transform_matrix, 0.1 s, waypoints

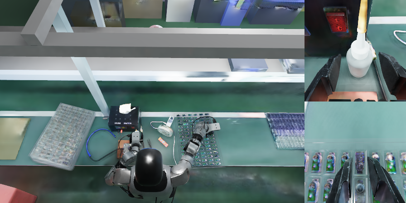R 325 -433 20, 8 -66 -75, -100 -6 -5, 21. L 300 95 47, 91 -1 -42, -1 -100 -1, 55. Camera -96 2 1186, 50 -1 -87, 0 -100 1
right matrix: 0.008 -0.997 0.079 0.325 -0.752 -0.058 -0.656 -0.433 0.659 -0.055 -0.750 0.020; gripper: 0.021
left matrix: 0.424 -0.011 0.906 0.300 -0.014 -1.000 -0.006 0.095 0.906 -0.010 -0.424 0.047; gripper: 0.055

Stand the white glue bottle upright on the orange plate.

right matrix: 0.009 -0.996 0.093 0.324 -0.757 -0.068 -0.650 -0.433 0.654 -0.065 -0.754 0.019; gripper: 0.019
left matrix: 0.432 -0.005 0.902 0.306 -0.007 -1.000 -0.002 0.097 0.902 -0.005 -0.432 0.045; gripper: 0.046
